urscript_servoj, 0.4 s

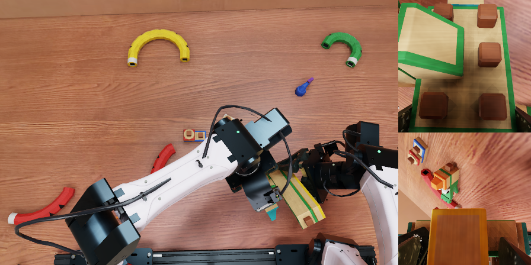R joints -13 68 41 -66 -48 34, 180 -162 143, 13 73 -67, -70 -41 -58, 61. L joints -56 105 87 -60 11 98, 189 -92 145, -4 -27 -96, -41 88 -23, 63. Camera 19 24 908, 34 1 -94, -2 -100 -1
servoj([-0.2187, 1.1929, 0.7097, -1.1463, -0.8404, 0.5980]) # right
rq_move(84) # right
servoj([-0.9861, 1.8369, 1.5188, -1.0459, 0.1896, 1.7151]) # left
rq_move(79) # left

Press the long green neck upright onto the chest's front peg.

servoj([-0.3180, 1.2230, 0.8144, -1.2817, -0.7945, 0.4596]) # right
rq_move(83) # right
servoj([-0.9856, 1.8421, 1.5264, -1.0697, 0.1902, 1.7277]) # left
rq_move(193) # left
